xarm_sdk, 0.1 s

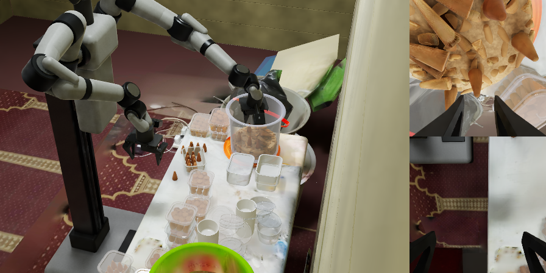R 267 -215 167, -4 -1 -100, 100 -1 -4, 89. L 537 171 120, -15 13 -98, -89 -44 8, 31. Camera 846 -1446 1274, -23 76 -60, 96 29 0
right.set_servo_cartesian([267.0, -214.9, 167.2, -177.8, 0.3, 89.6])
right.set_gripper_position(842)
left.set_servo_cartesian([536.6, 171.0, 120.4, 175.5, 10.2, -64.5])
left.set_gripper_position(293)

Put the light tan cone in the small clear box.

right.set_servo_cartesian([267.1, -214.8, 167.4, -177.8, 0.3, 89.6])
left.set_servo_cartesian([538.6, 174.4, 108.9, 176.0, 10.0, -64.1])
left.set_gripper_position(305)
